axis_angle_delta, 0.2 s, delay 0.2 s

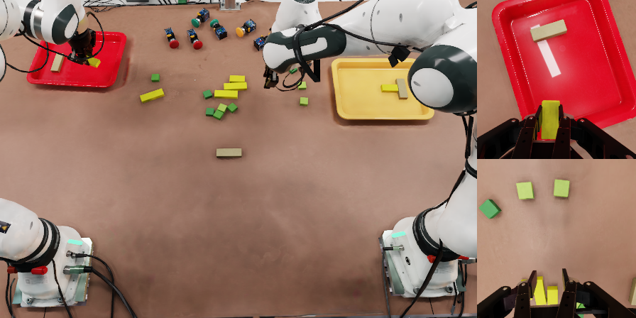R 526 -116 93, 2 17 -99, -100 4 -1, 44. L 636 508 95, 12 18 -98, 92 -39 4, 27. Camera -179 -14 1016, 41 0 -91, -2 -100 -1

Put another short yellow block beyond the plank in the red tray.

right position: 0.9 8.5 -1.0; rotation: 0.77 0.27 -0.58 2.9; gripper: 4.4
left position: 3.8 6.8 -1.1; rotation: 0.04 0.16 0.99 13.2; gripper: 0.0
